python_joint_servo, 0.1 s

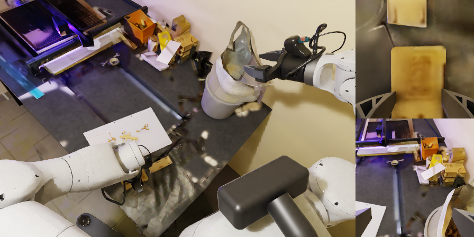R joints -5 26 30 -137 116 50 -13, 367 -308 460, 79 22 -57, 27 -96 0, 77. L joints 6 -56 38 -106 -62 44 -7, 301 81 15, 1 -14 -99, -100 -6 0, 53. Camera 68 182 940, 38 -35 -86, -43 -89 17
right.servo_j([-0.096, 0.457, 0.518, -2.384, 2.031, 0.880, -0.220])
right.gripper.move(0.077)
left.servo_j([0.110, -0.980, 0.663, -1.845, -1.075, 0.768, -0.114])
left.gripper.move(0.053)

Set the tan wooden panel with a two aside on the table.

right.servo_j([-0.162, 0.370, 0.443, -2.416, 2.017, 0.770, -0.337])
right.gripper.move(0.042)
left.servo_j([0.095, -0.937, 0.637, -1.883, -1.116, 0.793, -0.079])
left.gripper.move(0.060)
